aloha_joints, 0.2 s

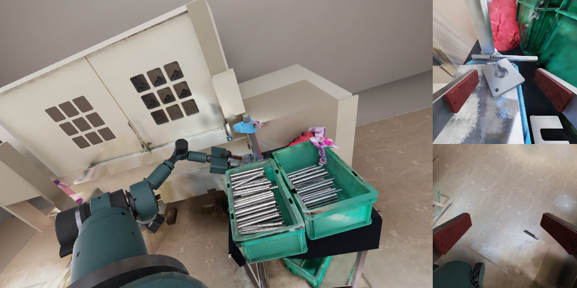R joints 118 -89 73 75 -9 -52 -158, 562 -413 -190, 50 -3 -87, -2 -100 2, 86. L joints -97 -45 60 -87 -101 64 69, 605 655 76, 72 -48 -50, -55 -84 0, 67. Base. Head 58 43. Camera 285 39 644, 32 79 -52, 78 -53 -33
[-1.687, -0.790, 1.045, -1.513, -1.755, 1.108, 1.202, 0.78, 2.056, -1.545, 1.272, 1.312, -0.161, -0.901, -2.756, 1.00, 0.000, 0.000, 0.000, 1.014, 0.759]

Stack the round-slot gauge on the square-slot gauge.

[-1.690, -0.792, 1.049, -1.511, -1.754, 1.106, 1.206, 0.79, 2.056, -1.545, 1.272, 1.312, -0.161, -0.901, -2.756, 1.00, 0.000, 0.000, 0.000, 1.014, 0.759]
